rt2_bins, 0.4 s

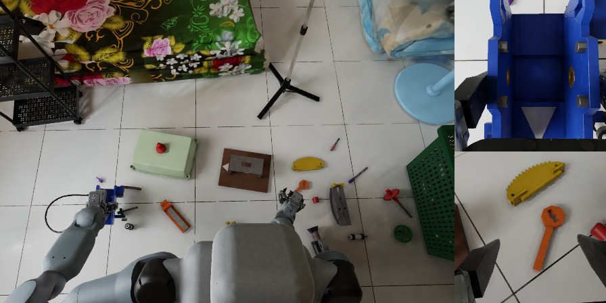R 327 -260 134, 62 -36 -70, -52 -86 -1, 78. L 281 599 149, 36 21 -91, 2 -97 -22, 84. Camera 59 51 1515, 32 0 -95, 0 -100 0

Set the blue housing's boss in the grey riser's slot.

0 122 133 122 127 130 112 60 136 112 132 120 125 119 80
